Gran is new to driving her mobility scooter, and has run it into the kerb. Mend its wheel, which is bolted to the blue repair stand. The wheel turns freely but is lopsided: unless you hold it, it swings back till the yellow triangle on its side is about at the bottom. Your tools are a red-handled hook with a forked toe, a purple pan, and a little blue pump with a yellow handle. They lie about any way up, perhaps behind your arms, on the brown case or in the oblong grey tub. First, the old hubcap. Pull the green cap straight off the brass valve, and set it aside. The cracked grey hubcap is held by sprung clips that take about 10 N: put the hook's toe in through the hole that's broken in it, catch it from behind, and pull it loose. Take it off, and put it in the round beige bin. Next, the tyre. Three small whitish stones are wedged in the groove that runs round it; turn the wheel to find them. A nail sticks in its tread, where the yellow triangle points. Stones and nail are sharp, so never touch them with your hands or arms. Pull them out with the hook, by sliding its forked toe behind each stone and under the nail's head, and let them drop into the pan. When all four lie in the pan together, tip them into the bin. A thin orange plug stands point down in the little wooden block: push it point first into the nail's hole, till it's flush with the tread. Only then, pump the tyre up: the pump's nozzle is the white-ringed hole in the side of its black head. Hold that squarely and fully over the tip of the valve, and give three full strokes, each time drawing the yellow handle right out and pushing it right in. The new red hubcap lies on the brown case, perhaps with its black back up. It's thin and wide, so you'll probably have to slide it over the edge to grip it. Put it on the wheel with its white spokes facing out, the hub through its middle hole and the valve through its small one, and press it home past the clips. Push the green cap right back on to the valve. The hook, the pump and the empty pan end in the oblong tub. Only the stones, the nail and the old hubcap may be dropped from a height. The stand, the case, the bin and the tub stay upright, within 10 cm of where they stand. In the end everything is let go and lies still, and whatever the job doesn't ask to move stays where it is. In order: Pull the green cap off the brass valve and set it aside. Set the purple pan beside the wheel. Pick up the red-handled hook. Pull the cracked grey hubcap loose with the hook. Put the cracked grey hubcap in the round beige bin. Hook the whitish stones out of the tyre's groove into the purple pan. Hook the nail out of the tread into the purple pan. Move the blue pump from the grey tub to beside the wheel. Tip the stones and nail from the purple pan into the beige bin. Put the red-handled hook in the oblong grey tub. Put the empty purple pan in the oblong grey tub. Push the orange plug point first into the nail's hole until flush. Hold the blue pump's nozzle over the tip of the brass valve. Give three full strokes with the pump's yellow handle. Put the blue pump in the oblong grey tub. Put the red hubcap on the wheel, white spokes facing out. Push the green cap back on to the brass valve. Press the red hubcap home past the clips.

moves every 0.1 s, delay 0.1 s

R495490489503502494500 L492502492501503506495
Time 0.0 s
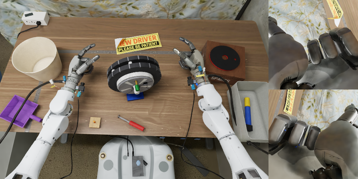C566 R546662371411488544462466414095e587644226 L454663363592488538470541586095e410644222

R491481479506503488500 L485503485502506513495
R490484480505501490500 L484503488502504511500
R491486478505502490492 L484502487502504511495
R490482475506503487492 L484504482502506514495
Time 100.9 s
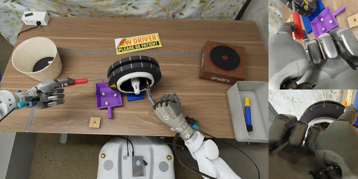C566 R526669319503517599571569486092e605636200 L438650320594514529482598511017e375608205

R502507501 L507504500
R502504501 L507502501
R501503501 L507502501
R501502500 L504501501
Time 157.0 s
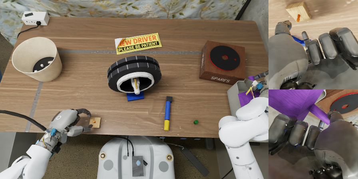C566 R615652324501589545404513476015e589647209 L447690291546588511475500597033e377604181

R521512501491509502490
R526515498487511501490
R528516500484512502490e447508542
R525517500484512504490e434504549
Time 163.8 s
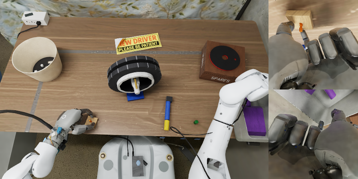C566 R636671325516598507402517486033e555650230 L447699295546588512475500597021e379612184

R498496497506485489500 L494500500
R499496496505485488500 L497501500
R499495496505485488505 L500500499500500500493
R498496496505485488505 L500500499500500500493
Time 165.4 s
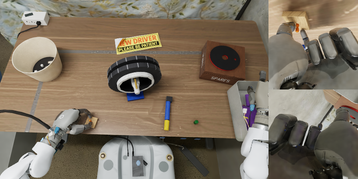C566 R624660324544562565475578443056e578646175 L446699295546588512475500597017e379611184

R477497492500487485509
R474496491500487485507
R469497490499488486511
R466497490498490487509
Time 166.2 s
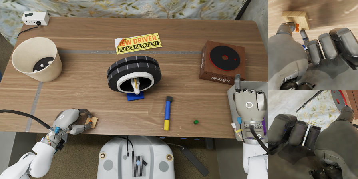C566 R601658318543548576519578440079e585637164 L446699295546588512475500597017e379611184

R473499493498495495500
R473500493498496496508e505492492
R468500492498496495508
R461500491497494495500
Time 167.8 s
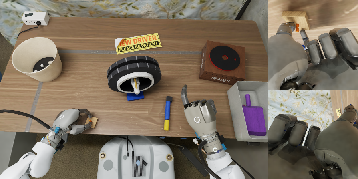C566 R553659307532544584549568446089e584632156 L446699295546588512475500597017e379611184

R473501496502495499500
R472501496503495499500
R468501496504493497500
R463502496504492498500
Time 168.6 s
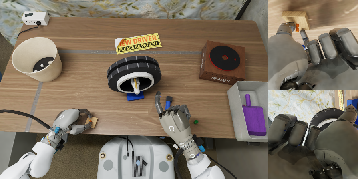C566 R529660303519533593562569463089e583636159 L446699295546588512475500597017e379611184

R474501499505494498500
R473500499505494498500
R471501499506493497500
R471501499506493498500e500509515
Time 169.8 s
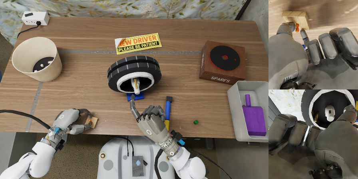C566 R509662305505519598571569483089e580643170 L446699295546588512475500597017e379611184

R496499508
R497499506
R498499503
R499499502
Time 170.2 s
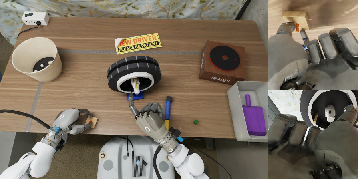C566 R508661307504519598571568484089e580644172 L446699295546588512475500597017e379611184

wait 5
L501500500
L501500500500500500495
L500500500500500500495
L500500501500500500495
L500500501500500500495
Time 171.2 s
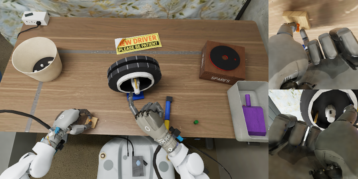C566 R508661307504518598571568484089e579644173 L446699295546588512475500597009e379611184

L500500500500500500495
hold
hold
hold
L500501500500500500507
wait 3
L503500499500500500490
L507500498
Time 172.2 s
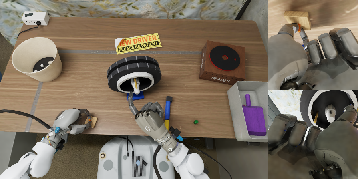C566 R508661307504518598571568484089e579644173 L446699295545588512475500597004e379611184

L510500497
L512500497
L508500498
L504500498
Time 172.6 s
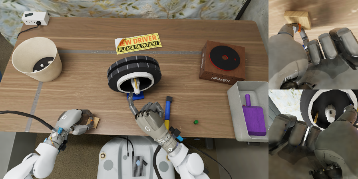C566 R508661307504518598571568484089e579644173 L449699294546588512475500597004e379612184

L501493499
L501485499
L501480500
L501480500
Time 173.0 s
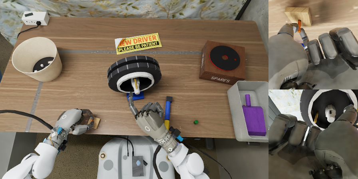C566 R508661307504518598571568484089e579644173 L450695294546588512475500597004e379610184

L501488500
L501495499
hold
hold
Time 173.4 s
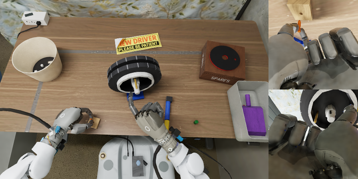C566 R508661307504518598571568484089e579645173 L450692294546588512475500597004e378608183

hold
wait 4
R499500510 L502486503500500499500
R498500520 L504471507501500497500
R499499519 L504472507502500498500
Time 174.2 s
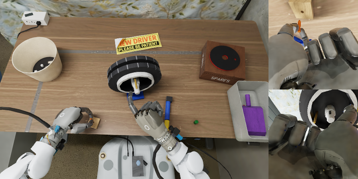C566 R507662311504519598572568484089e579645175 L451687295547587512475500597004e377607183

R503497514 L505475509503500496500
R506496511 L509473513503500493500
R508495512 L510469517504500492500
R513496508 L510467519504501492500
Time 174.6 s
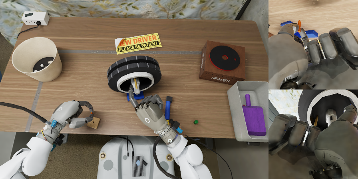C566 R508661315504519598571568484089e579647178 L453678298553583514475500597004e377606182

R517496505 L510466519504501492500
R519497503 L510467520505500492500
R520499503 L511467519505500492500
R520502503 L511466519505501492500
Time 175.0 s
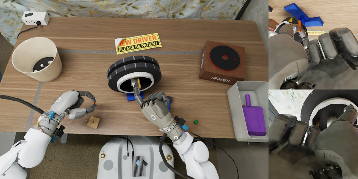C566 R515660317504519598571568484090e582646179 L458664306564575518475498597004e378609184

R520504503 L511467518505501492500
R519508503 L510467519504500492500
R519510503 L511468519504500492500
R518512503e508498504 L511467519505500492500
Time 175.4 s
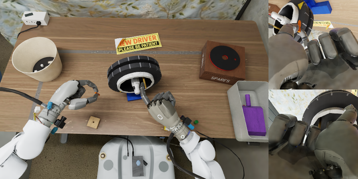C566 R520662318503518598571569485090e584645180 L462652313572566521475496597004e379612187

R516515503e507499505 L511467518505501492500
R513517503 L511466518505501492500
R510518502 L511467519504500492500e507516512
R508520501 L512468519504500491500e508517514
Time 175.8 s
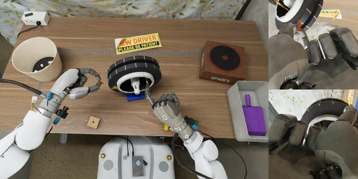C566 R525667318503518598571568485090e585646182 L467640319579557524476494597004e380616192

R505520501 L513469518504500492500
R503519501 L511473516504500493500
R503515501 L508480512503500495500
R501514500 L508495508502500497500
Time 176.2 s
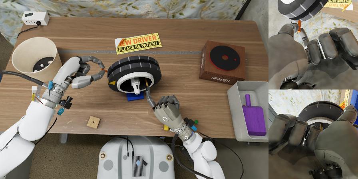C566 R526672319503518598571569485090e583647183 L471631324584549525475492597004e382621197

R500513500 L509505505
R498513499 L509509503
R498512499 L508506503
R499510499 L506505503
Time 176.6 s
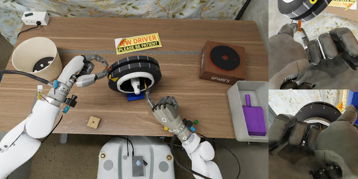C566 R525676319504518598571569485090e582648184 L474633326584547526475492596004e384624199

R498510499e503500504 L503502502
R497510499e503500505
R496511499
R497510499
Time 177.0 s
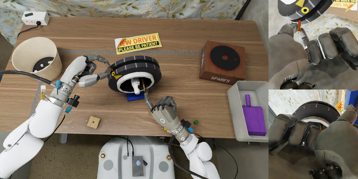C566 R524679319504517598571569485090e582648186 L475633326584547526475492597004e384625200

R499507499
R501504499
R501503499
R500502499
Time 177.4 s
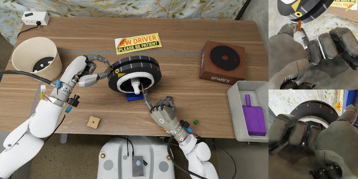C566 R523680319504518598571568485090e581648186 L475633327584547526475491596004e384625200

R500502499
R500502499
R500502499
hold
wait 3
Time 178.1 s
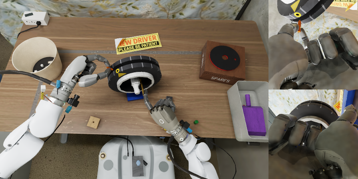C566 R524680318504518598571568484090e581648186 L475633327584547526475491596004e384625200

hold
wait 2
L502501500
L505502501
L506503501
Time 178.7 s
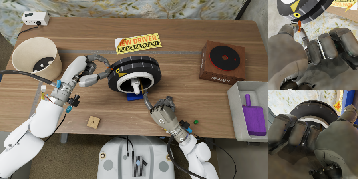C566 R523680318504518598571568484090e581648186 L475634327584547526475491596004e385625200

L506502500
L506504501
L506505501
L504504500
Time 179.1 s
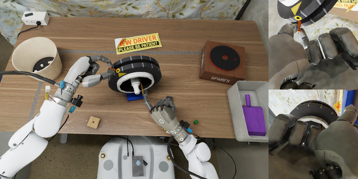C566 R523680318504518598571568484090e581648186 L478635327584547526475491596004e386627201

L503504500
L504505501
L503504501
L504507500
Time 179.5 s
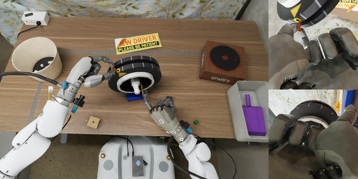C566 R523681318504518598571568484090e581648186 L479636328585546527475490596004e387628202

L505510499
L504511499
R500498501 L502512498
R500498501 L501513498497501501500
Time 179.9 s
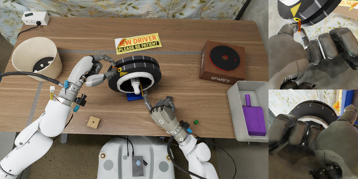C566 R523681318504519598572568484090e581648186 L480635328585545528474489596004e387628203

R500498501 L501513498497501501500
L501513498497501501500
L500513497497501501500
L500513497497501501500
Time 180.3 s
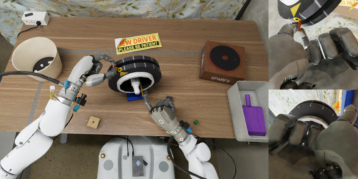C566 R523681318504519598572568484090e581648186 L480635328585545527475489596004e387629203

L500513497497500501500
L501513497497500501500
L501513497497500501500
L501513497497501501500
L501513497497501501500
L500513497497500501500
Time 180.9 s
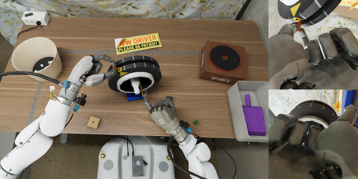C566 R523681318504518598571568484090e581648186 L480635328585545528475488596004e387628203

L501513497496500501500
L498509497496501502500
L496504496496501502500
L495500495497501502500
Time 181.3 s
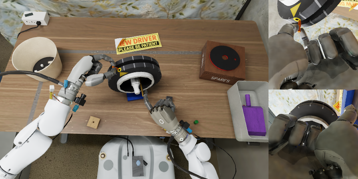C566 R523681318504518598571568484090e581648186 L479635328584547526475491596004e387628203

L496494495
L497494498
L499498499
hold
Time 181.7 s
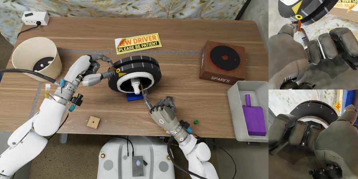C566 R523680318504518598571568484090e581648186 L478634327584547525476492597004e385626202

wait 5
L501500500499501501500
L503499500497501502500
L502497501
L501496501
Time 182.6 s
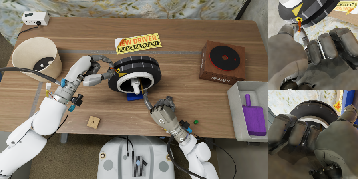C566 R523680318504518598571568484090e581648186 L479634327584550523477494597004e385625203

L502502501
L503505501
L503504501
L503504501
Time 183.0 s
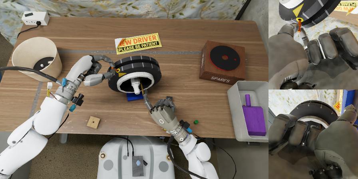C566 R523680318504518598571568484090e581648186 L479635327584550523477494597004e385626203

L504505501
L503504501
L503504501
L504505501
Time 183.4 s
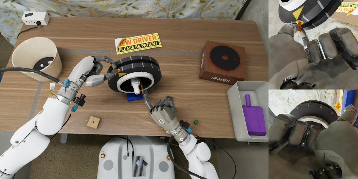C566 R523680318504518598571568484090e581648186 L480637327584550523477494597004e386626204

L503504501
L502502501
hold
hold
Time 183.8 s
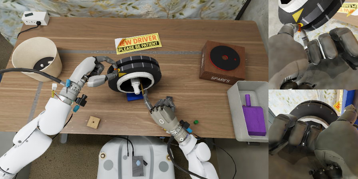C566 R523680318504518598571568484090e581648186 L481638328584550523477494597004e386627204

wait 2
L500501500500500500517
L500500500500500500517
L500500500500500500509
hold
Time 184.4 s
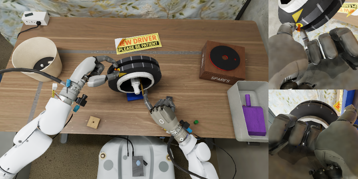C566 R523680318504518598571568484090e581648186 L481638328584550523477494597015e386627204

hold
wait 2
L495493499
L490485498
L490487493495504500500
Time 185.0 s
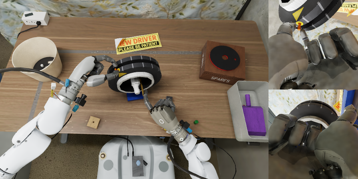C566 R523680318504518598571568484090e581648186 L480635327584549523477494597015e385626204

L493494488490507499500
L496500491492506500500
L500504495495504500500
L503507498497502500500
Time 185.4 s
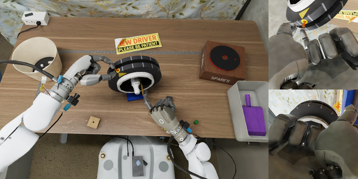C566 R523680318504518598571568484090e581648186 L479634323586550509486506599015e382622204

L504508501
L505509501
L506510501
L504506500
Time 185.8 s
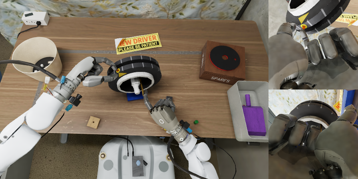C566 R523680318504518598571568484090e581648186 L481637324586550509486507599015e383623205

L503505500
L503507501
L504507501
L504507501
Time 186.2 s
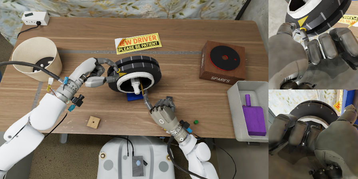C566 R523681318504518598572568484090e581648186 L482638324586549509486506599015e384624205

L503510500
L502513500
L500514500
L499514500
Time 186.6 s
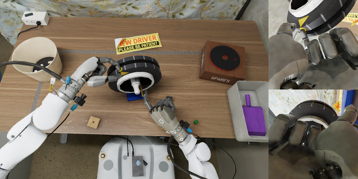C566 R523681318504518598572568484090e581648186 L484637324587548510487504599015e385625206

L498515500497499501500
L497515499497499501500
L497515499497499502500
L497515499497500502500
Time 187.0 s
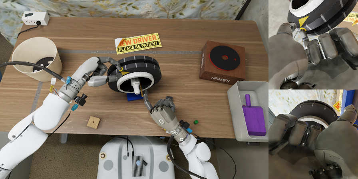C566 R523681318504518598572568484090e581648186 L484637324587548510487504599015e385625206

L497515499497500502500
L497515499497499502500
L497515499497499502500
L497515499497499502500
L497515499496500502500
L497515499496500501500
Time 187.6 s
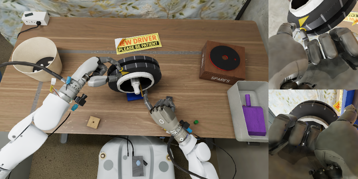C566 R523681318504518598571568484090e581648186 L484637324587548510487504599015e385625206

L497515499497499502500
L497515499497499502500
L497515499497499501500
L491506498497500501500
